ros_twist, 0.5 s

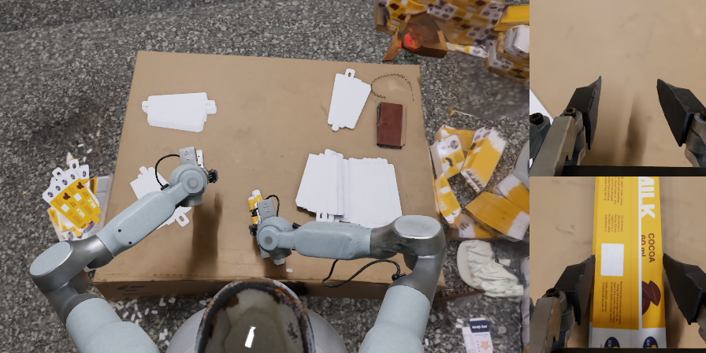R 419 -5 21, 34 10 -94, 30 -95 0, 54. L 555 187 88, 40 -1 -92, 17 -98 9, 44. Camera 70 0 1389, 35 0 -94, 3 -100 1

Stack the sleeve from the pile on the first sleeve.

right_twist: {linear: {x: 0.001, y: 0.000, z: 0.001}, angular: {x: 0.00, y: 0.00, z: 0.00}}
right_gripper: {position: 0.048}
left_twist: {linear: {x: -0.019, y: 0.116, z: -0.029}, angular: {x: 0.07, y: 0.23, z: 0.38}}
left_gripper: {position: 0.045}
